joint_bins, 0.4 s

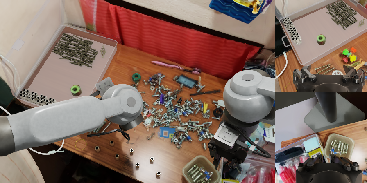R joints 86 39 -124 121 34 0 -75, 275 -240 117, -25 0 -97, 70 69 -18, 20. L joints 141 72 -95 -94 -158 -17 -78, 561 69 69, 49 27 -83, 45 -89 -2, 89. Camera 125 22 914, 48 -9 -87, -19 -98 0

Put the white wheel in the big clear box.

128 128 128 128 128 128 128 58 146 147 118 144 125 110 119 255
